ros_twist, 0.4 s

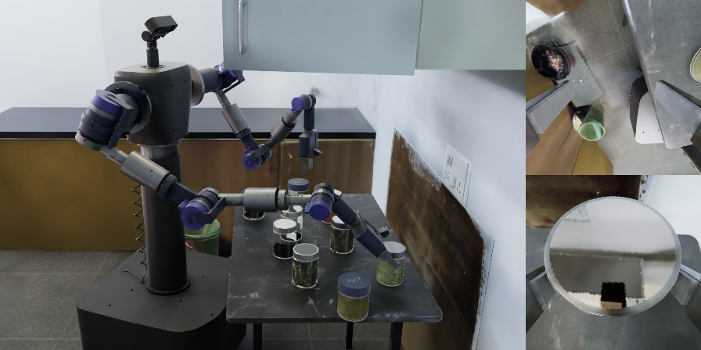R 863 -202 85, 63 29 -72, 42 -91 0, 82. L 414 466 96, 1 -1 -100, -3 -100 1, 90. Camera 989 -1673 873, -33 88 -34, 94 35 0

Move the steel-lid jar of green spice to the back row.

right_twist: {linear: {x: 0.001, y: 0.000, z: -0.015}, angular: {x: 0.00, y: 0.00, z: 0.00}}
right_gripper: {position: 0.077}
left_twist: {linear: {x: 0.000, y: 0.000, z: 0.000}, angular: {x: 0.00, y: 0.00, z: 0.00}}
left_gripper: {position: 0.090}
